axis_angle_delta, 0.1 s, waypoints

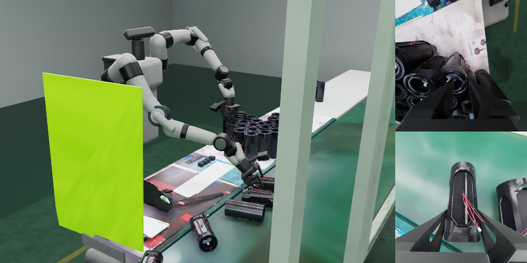R 655 -12 29, 65 28 -70, 40 -91 1, 63. L 296 320 143, 2 0 -100, -94 33 -2, 31. Camera 1313 -1445 828, -53 77 -34, 82 57 0

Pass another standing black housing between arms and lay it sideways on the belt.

right position: -0.1 0.3 -0.3; rotation: 0.63 -0.21 0.75 0.8; gripper: 8.3
left position: -0.2 0.3 -0.6; rotation: 0.60 0.75 0.27 0.6; gripper: 0.0
